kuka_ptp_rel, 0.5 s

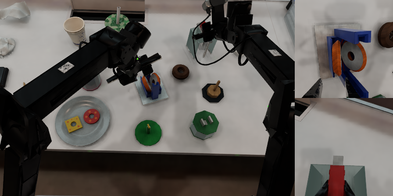R joints 5 125 104 -16 -13 -10, 605 -215 138, 73 28 -62, 36 -93 0, 16. L joints -35 124 114 -58 1 -56, 417 11 112, 27 -24 -93, 31 -90 32, 27. Camera 8 -6 737, 47 -1 -88, 1 -100 2

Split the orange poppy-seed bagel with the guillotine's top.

R: PTP_REL {A1 0.03, A2 0.78, A3 -1.72, A4 2.52, A5 0.03, A6 0.03}
R: GRIP(1.2)
L: GRIP(25.9)
